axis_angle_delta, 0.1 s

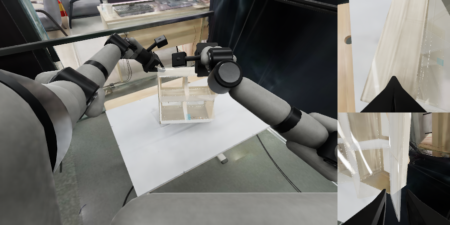R 598 -57 338, 72 4 -70, 70 3 72, 24. L 698 84 263, 22 -69 -69, -96 -27 -3, 0. Base. Camera 63 60 656, 69 0 -72, 0 -100 0

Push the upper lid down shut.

right position: 0.3 -0.1 -0.2; rotation: 0.10 -0.80 -0.59 0.3; gripper: 2.5
left position: -0.4 0.3 -1.0; rotation: 0.32 0.92 0.24 1.7
base: 0.0 0.0 0.0
